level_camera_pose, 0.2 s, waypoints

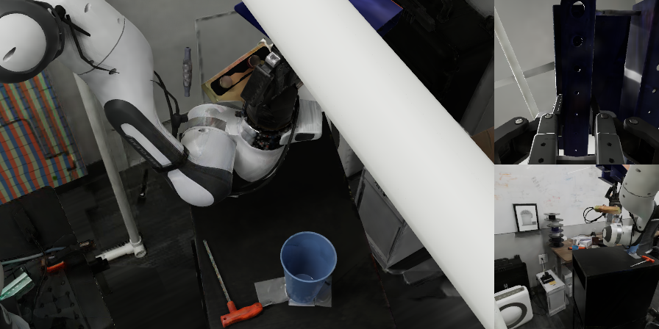R 55 591 612, 12 -99 -8, 70 3 71, 27. Camera 1035, 0 82 57, 100 0 0
R514648403512401492570503571027

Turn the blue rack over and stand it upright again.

R517655402531408476574507567000
